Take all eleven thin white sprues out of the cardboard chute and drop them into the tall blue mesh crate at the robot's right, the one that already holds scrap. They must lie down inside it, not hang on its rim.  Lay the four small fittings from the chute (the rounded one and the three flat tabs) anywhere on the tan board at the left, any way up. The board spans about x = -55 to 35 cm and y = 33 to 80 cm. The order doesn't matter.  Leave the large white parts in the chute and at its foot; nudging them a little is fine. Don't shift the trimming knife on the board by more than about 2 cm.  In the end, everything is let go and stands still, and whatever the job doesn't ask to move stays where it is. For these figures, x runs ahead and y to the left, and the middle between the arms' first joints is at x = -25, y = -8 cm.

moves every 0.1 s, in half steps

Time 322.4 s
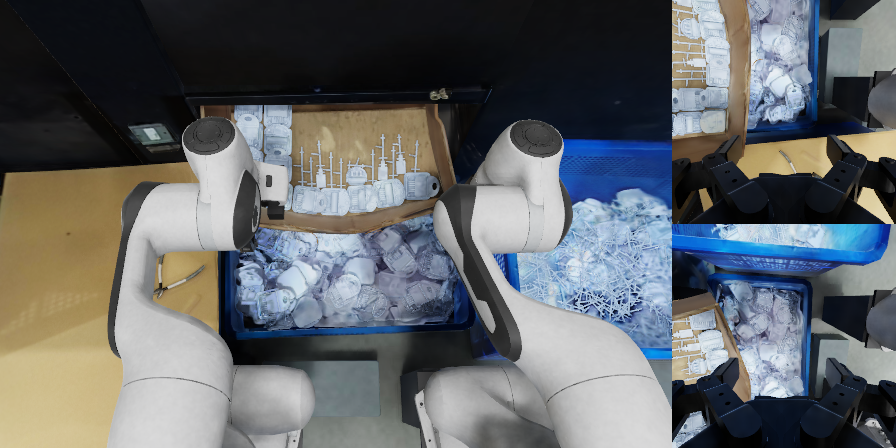C570 R565723329499600497503497400085e569636213 L457720329501600499502499400085e459637211

R498506508502486501500
R494512515503474499500
R487524530504450500488
R484536539505432499488
R480548549505418499481
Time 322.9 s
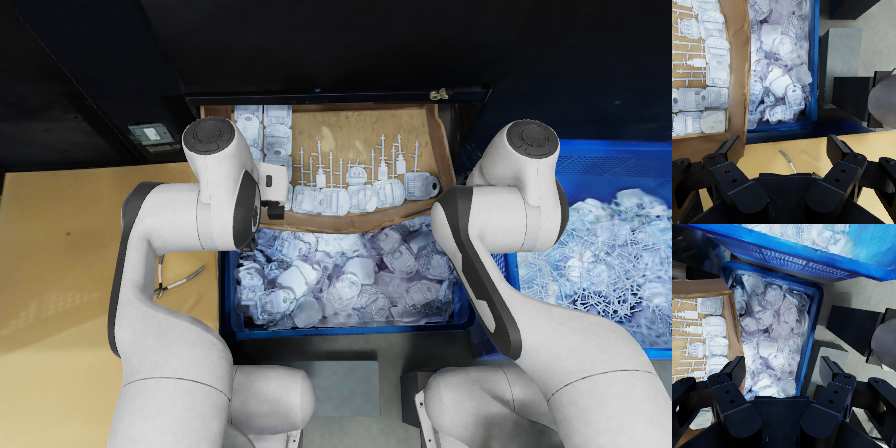C570 R563723333499600501526502404073e570636214 L457720329501600499502499400085e459637211

R480558553505412496491
R479560555505410496484
R479560555505408496491
R479558555505408496483
R479558555505406496491
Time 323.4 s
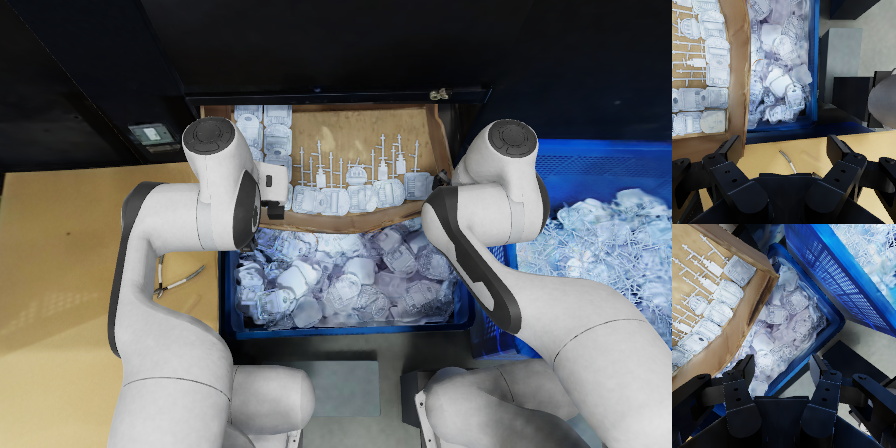C570 R559732342498600507574506433051e575632225 L457720329501600499502499400085e459637211

R481558556505406496484
R481558556506408494492
R482556559506408494484
R482556562506408494491
R482558562506408494483
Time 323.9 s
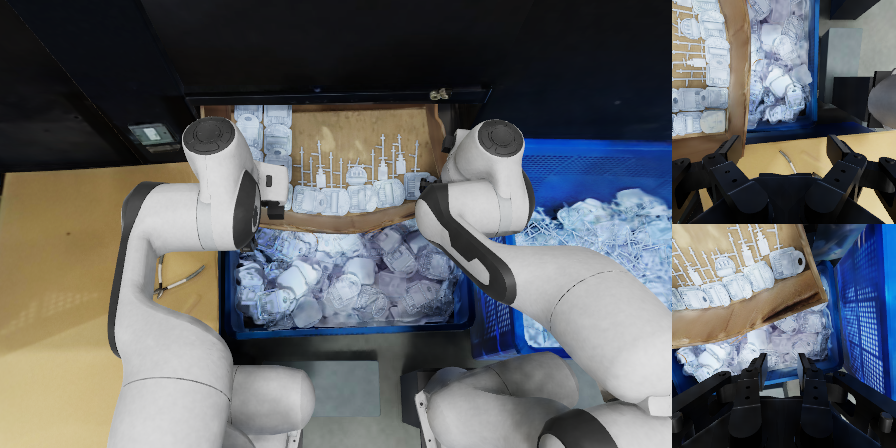C570 R555740351494599510599507487030e577629237 L457720329501600499502499400085e459637211

R483560564506408494491
R482568570506408490490
R478574577504410486500
R473586584504412481500
R470594589504412477500
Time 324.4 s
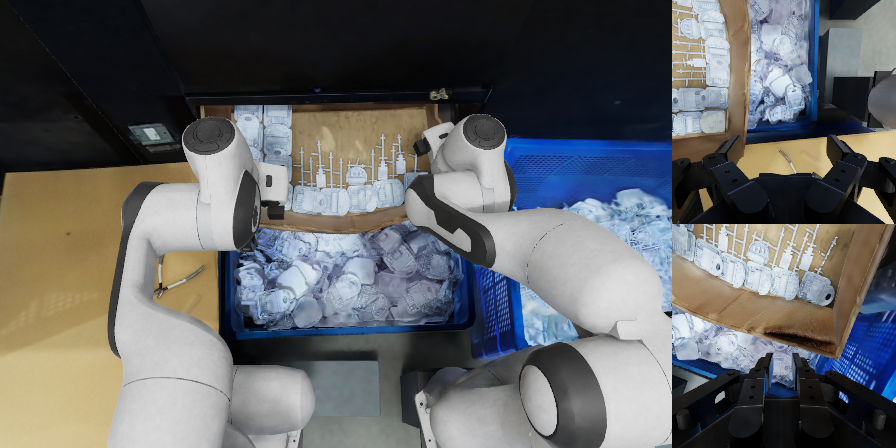C570 R552750362495599513590499544020e573629254 L457720329501600499502499400085e459637211

R473604593504412474500
R476608595505412473500
R481610595505414473500
R485610596506414471500
R487606592505414473500
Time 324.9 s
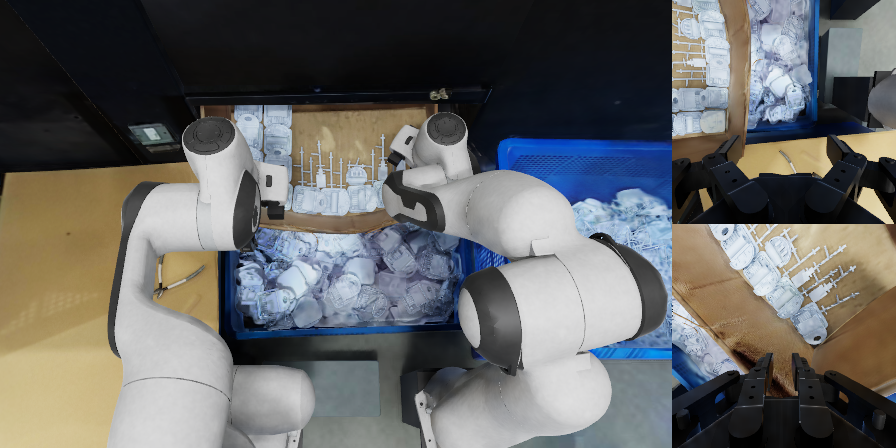C570 R549766376503598517551484584020e560634277 L457720329501600499502499400085e459637211

R491604590505412473500
R500608598507430472500
R511614604509448473500
R525622615512470472500
R533630622515482471500
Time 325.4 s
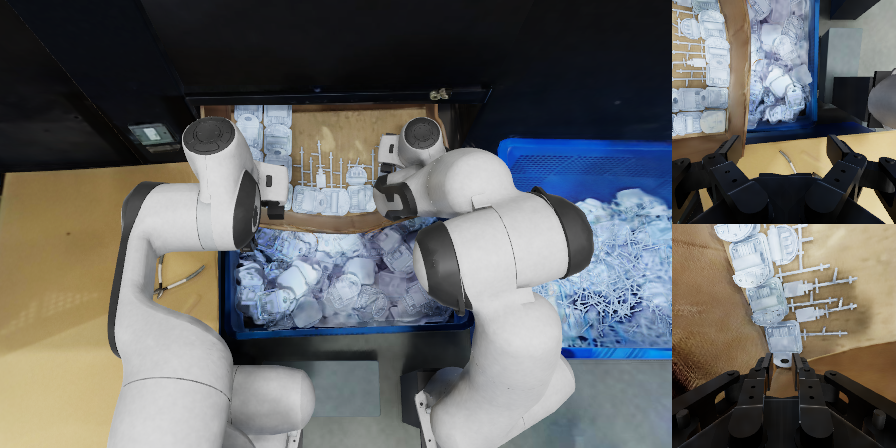C570 R549783392511596525515473595020e550646295 L457720329501600499502499400085e459637211

R542626622516492472500
R545618617518498473500
R537600603516500477500
R529584589514500480500
R518564571512498484500
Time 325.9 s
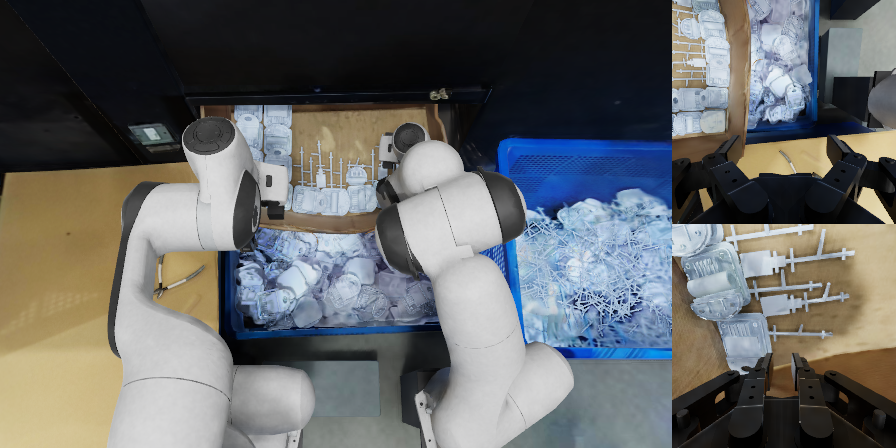C570 R557801409523592533509464593020e540665311 L457720329501600499502499400085e459637211

R515548558510498487500
R510530538508500491500
R506518525506500494500
R504512514505500496500
R502508508
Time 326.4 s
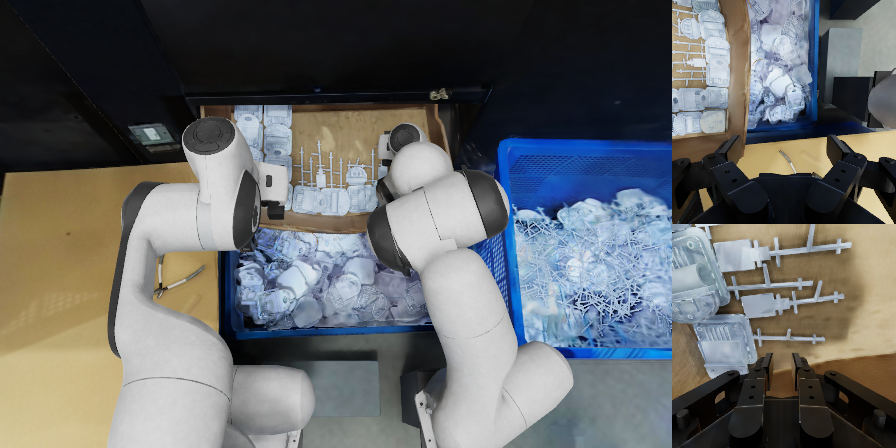C570 R558805414526590535507462592020e537671314 L457720329501600499502499400085e459637211

R503508506
R503510506
R501510505
R501510505
R501506503
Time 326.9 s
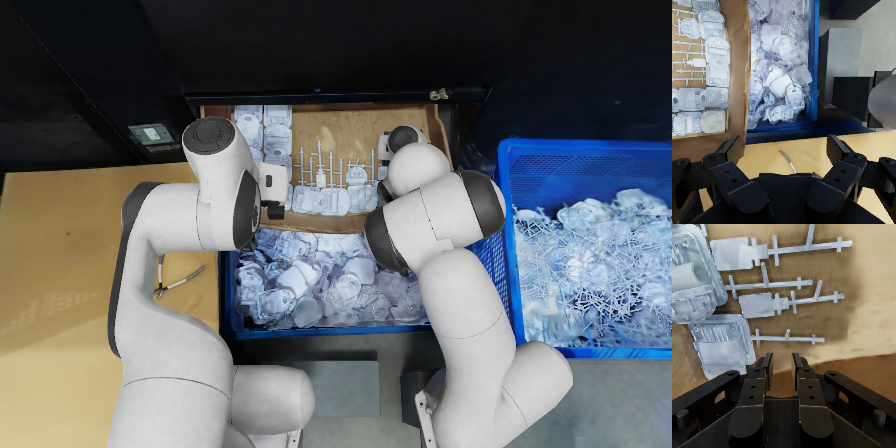C570 R558806415527589537507460592020e536673314 L457720329501600499502499400085e459637211

hold
hold
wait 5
R491504504
R482508510
R478520517499502502500
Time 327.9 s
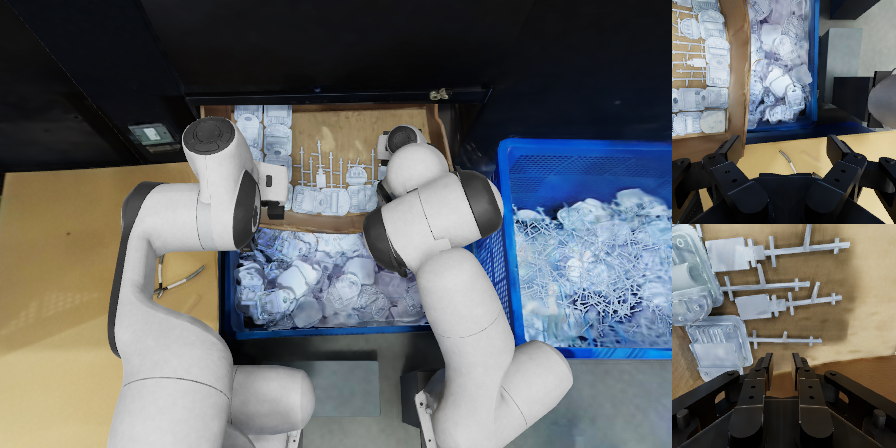C570 R558806416527589537507459591020e536674315 L457720329501600499502499400085e459637211

R475532522
R481542524
R487546522
R494540518
R498534515
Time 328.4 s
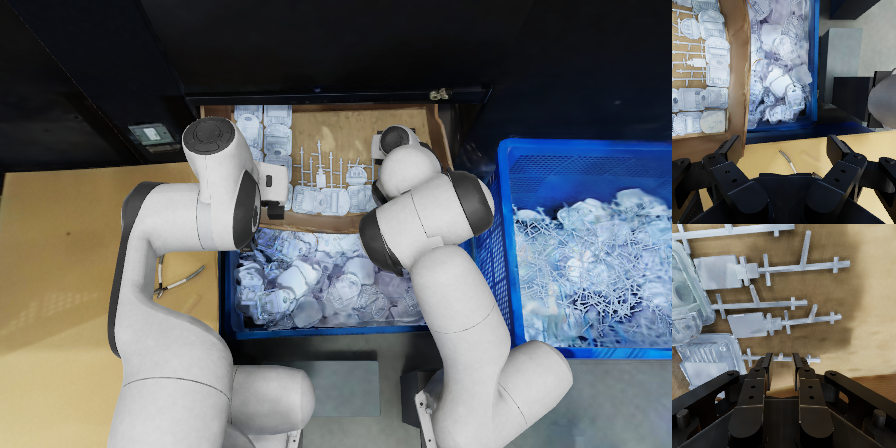C570 R554811419527588538506459591020e534679316 L457720329501600499502499400085e459637211

R502526513
R501520510
R500514507
R500512504
R501510503
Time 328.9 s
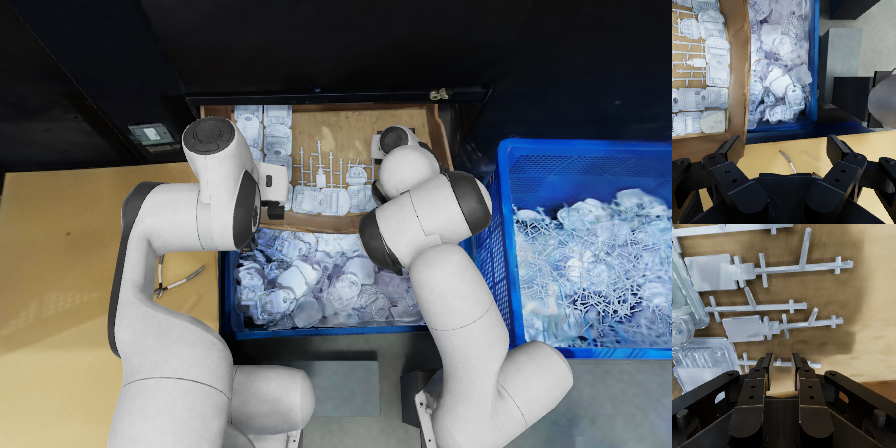C570 R555812420528588538506459591020e534681317 L457720329501600499502499400085e459637211

R500510500
R502508501
R502504501
R500502500500500500480
R500500500500500500480
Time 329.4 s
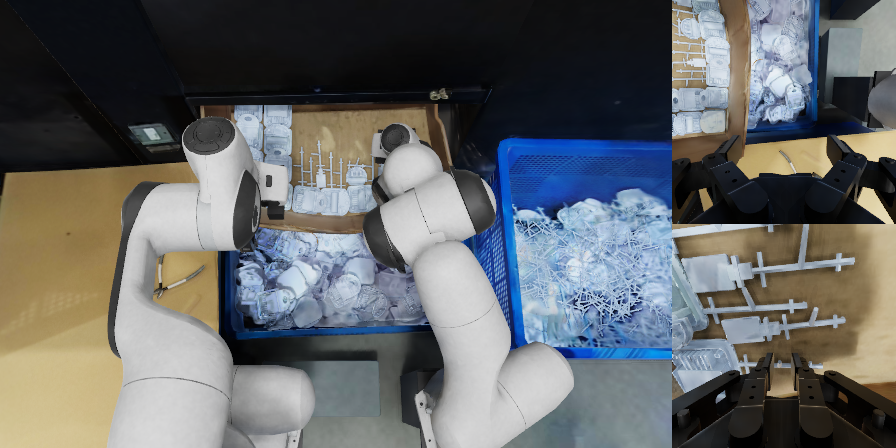C570 R555813420527589537508460591012e536681318 L457720329501600499502499400085e459637211

R498500499500500500481
hold
hold
hold
hold
hold
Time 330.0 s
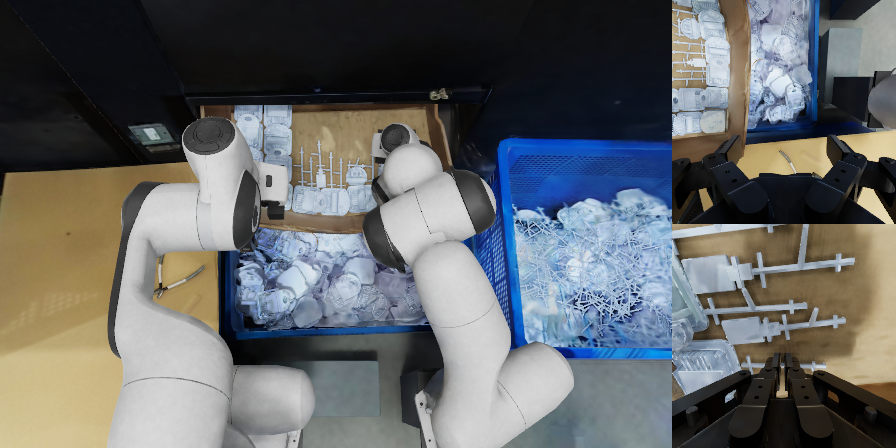C570 R555813420527589536509460591004e536681318 L457720329501600499502499400085e459637211

hold
hold
R500490493
R498480487
R498462476
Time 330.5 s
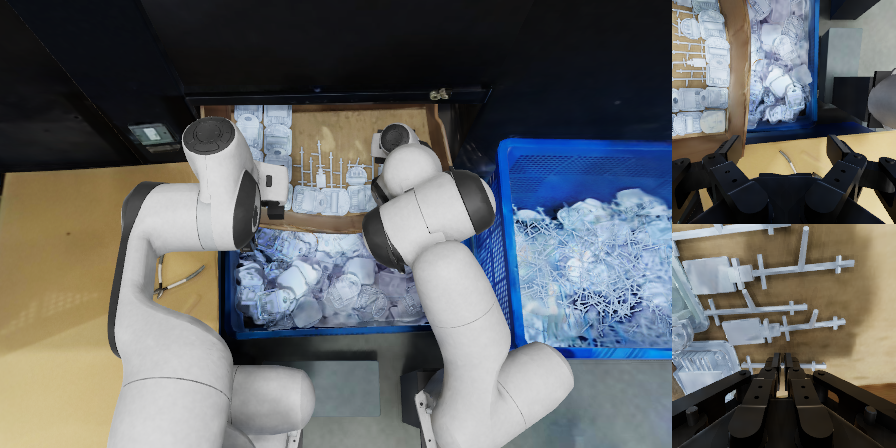C570 R554813420527589537508460591004e536681318 L457720329501600499502499400085e459637211

R501442463
R504428454
R507418446
R506432450
R507450457
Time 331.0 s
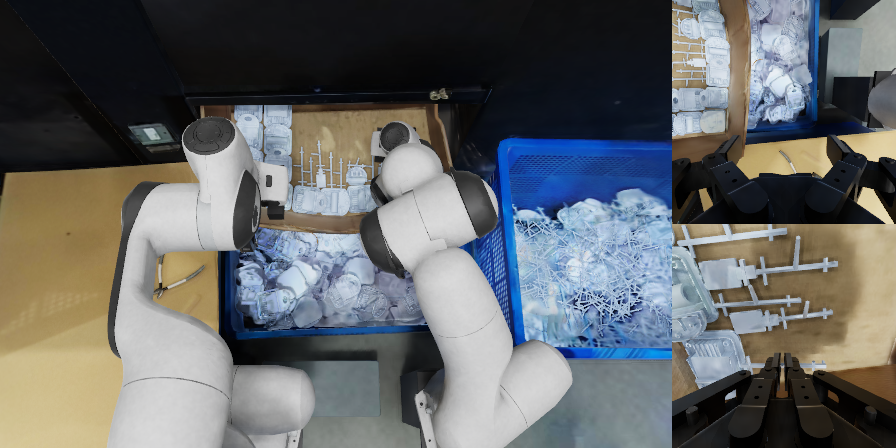C570 R554805417527589537509459591004e534674314 L457720329501600499502499400085e459637211

R506468466
R507480472
R506486478
R505490484
R502494492
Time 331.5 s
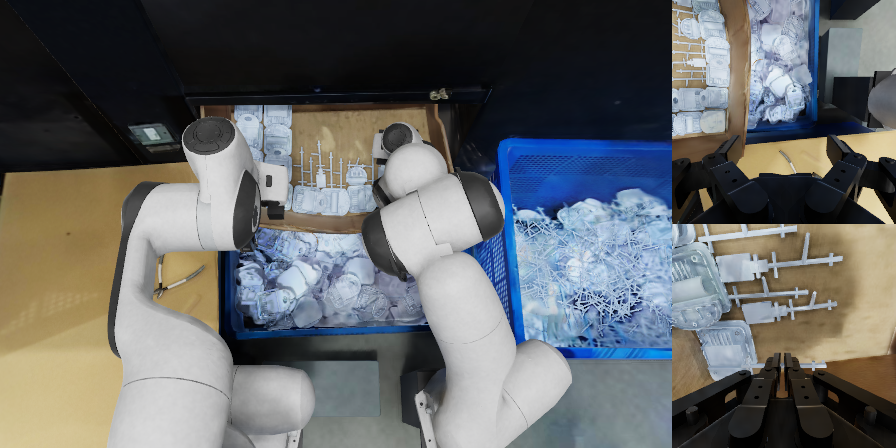C570 R555802413527589536508461592004e535670312 L457720329501600499502499400085e459637211

hold
hold
R497502505
R497502505
R498502503
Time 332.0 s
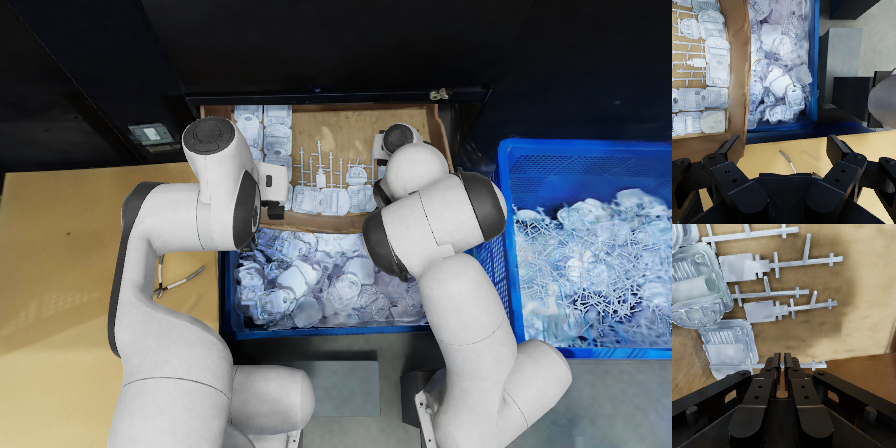C570 R555802413527589536508460591004e535669312 L457720329501600499502499400085e459637211

R500502504
R500502504
R501502505
R501502505
R501502505
R500504504
R500504504
R500504504
R500504504
R501504503
R501504503
R501504503
R501504503
R493488484497496501496
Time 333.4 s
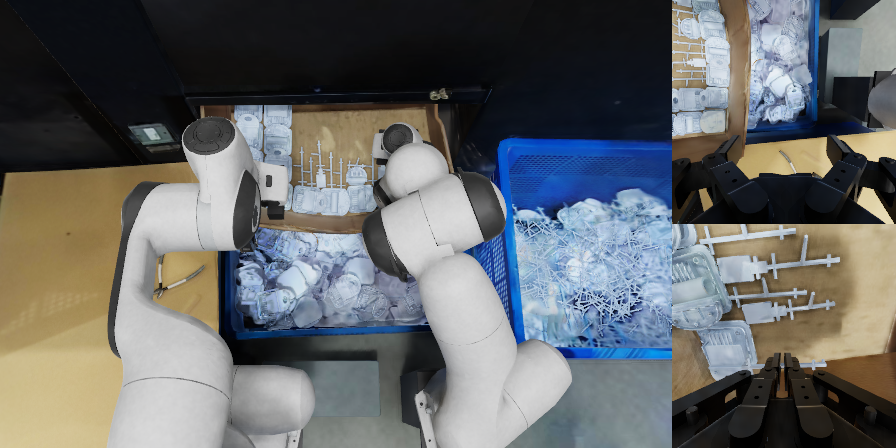C570 R554802413527589537508460591004e535669311 L457720329501600499502499400085e459637211

R483472466494494503496
R466440431488490509496
R451408399483488513496
R442378366477484519496
R444358344473480521496
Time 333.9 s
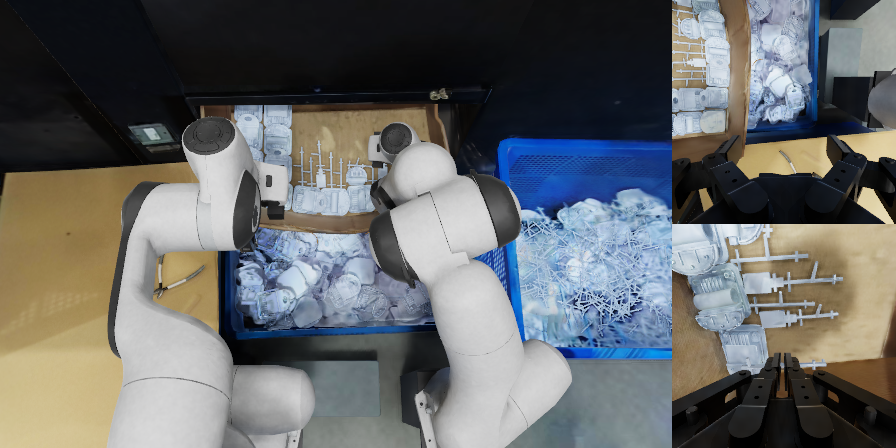C570 R548794406522592534505464593004e539660305 L457720329501600499502499400085e459637211

R466348334472480523496
R491344330472480523496
R531350334475488522496
R555356340480496523496
R580370350481500524496
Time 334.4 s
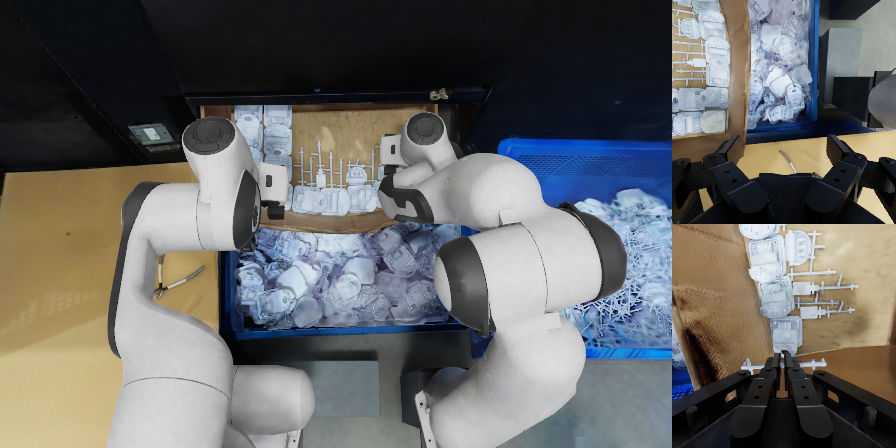C570 R551770384510597522505478597004e557637284 L457720329501600499502499400085e459637211

R590380356484502523496
R605396369484502523496
R616410383486504524496
R630432405489512519496
R640452425495522513496
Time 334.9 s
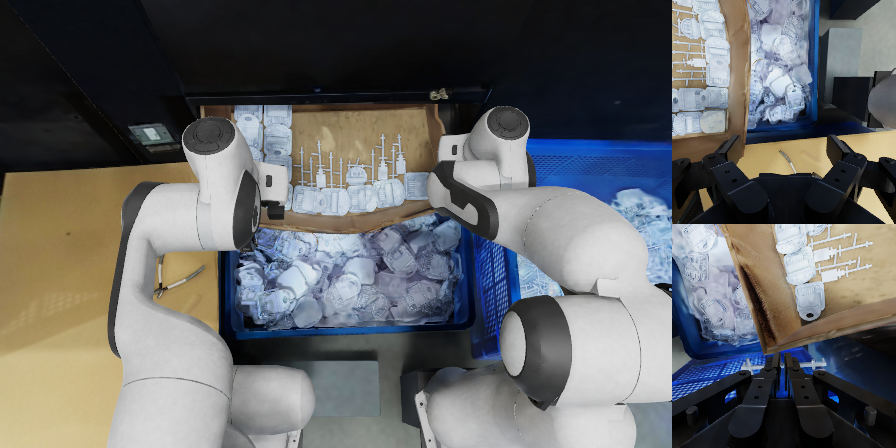C570 R576753368502599514515486598004e571629262 L457720329501600499502499400085e459637211

R642478449497526510496
R642498468499528506496
R644512481498526503496
R646518496499526502496
R649524511499526502496
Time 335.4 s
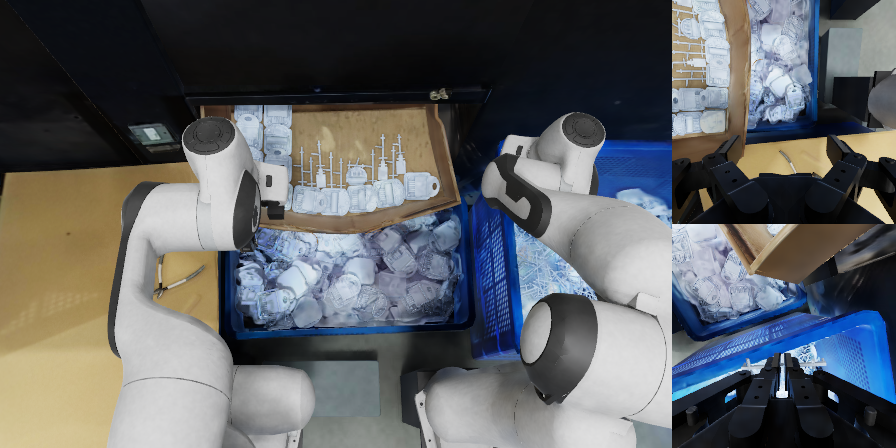C570 R606752364504599513537486592004e576629260 L457720329501600499502499400085e459637211

R650532521500526500496
R636534525500524500496
R623534524498520499496
R590530521497514501496
R564522517499508502496
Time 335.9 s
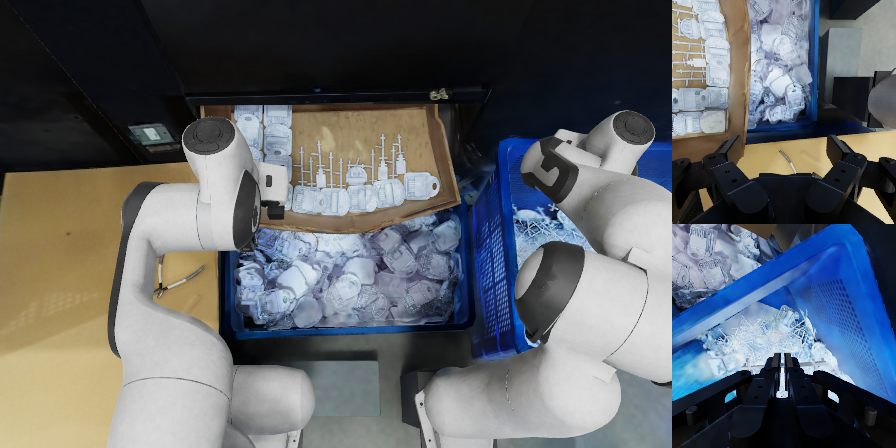C570 R631756367508599512552485584004e577632272 L457720329501600499502499400085e459637211

R531516514501502503515
R508510507501498505515
R494506503501496505515
R490504501501494505505
R488504500501494505500
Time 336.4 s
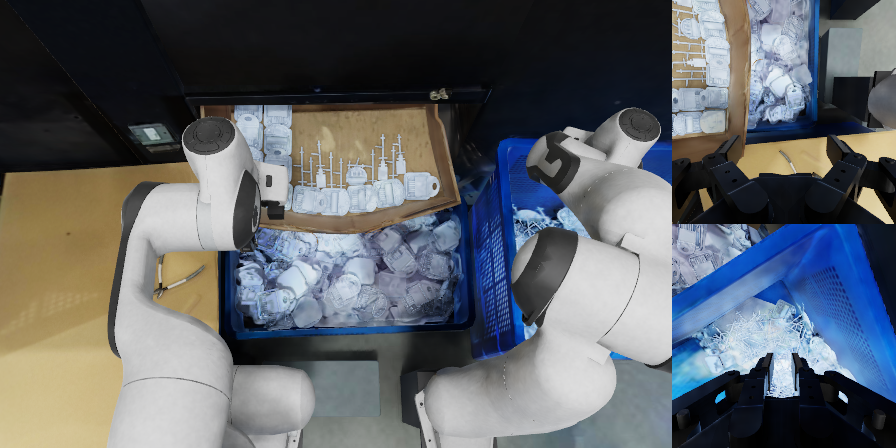C570 R635757368509599511554485583019e577633276 L457720329501600499502499400085e459637211

R488504500501494505500
R489504498501496505500
R491504499
R492504498
R495504497
